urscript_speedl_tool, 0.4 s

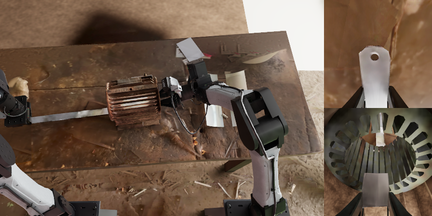R -12 809 376, -95 29 -15, -16 -4 99, 26. L -475 827 305, -4 100 0, -19 -1 98, 24. Camera 872, 1 92 39, 100 -1 0

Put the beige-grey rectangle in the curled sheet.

speedl(in_tool([0.002, 0.000, 0.001, 0.00, 0.01, -0.01]), a=5) # right
rq_move(197) # right
speedl(in_tool([0.000, 0.000, 0.000, 0.00, 0.00, 0.00]), a=5) # left
rq_move(255) # left
